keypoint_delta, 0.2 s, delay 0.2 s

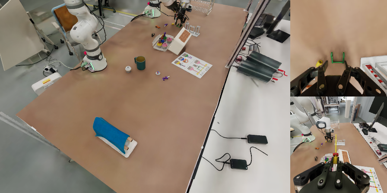R 211 489 1131, 43 67 61, 82 0 -58, 17. L 343 837 1590, -14 98 -13, 70 1 -71, 62. Camera 858, -2 81 59, 100 3 0

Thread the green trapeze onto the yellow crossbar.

R500500500514500491487500510 L504507497498498502506500497
